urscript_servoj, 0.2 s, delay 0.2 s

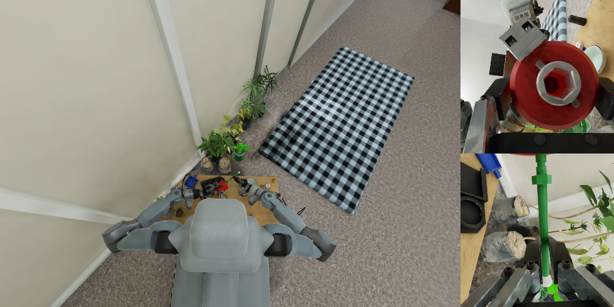R joints -69 36 -7 111 -41 8 -3, 400 -58 300, 60 72 -35, 43 8 90, 9. L joints 67 -31 10 -107 51 -34 -12, 307 25 333, 25 -95 -19, -26 13 -96, 70. Camera -4 -20 1557, 42 -1 -91, 2 -100 2
servoj([-1.2027, 0.6277, -0.1271, 1.9394, -0.7097, 0.1475, -0.0525]) # right
rq_move(232) # right
servoj([1.1760, -0.5329, 0.1703, -1.8737, 0.8968, -0.5978, -0.2021]) # left
rq_move(79) # left

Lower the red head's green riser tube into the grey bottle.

servoj([-1.2336, 0.6181, -0.1287, 1.9929, -0.7185, 0.0872, -0.0669]) # right
rq_move(255) # right
rq_move(181) # left
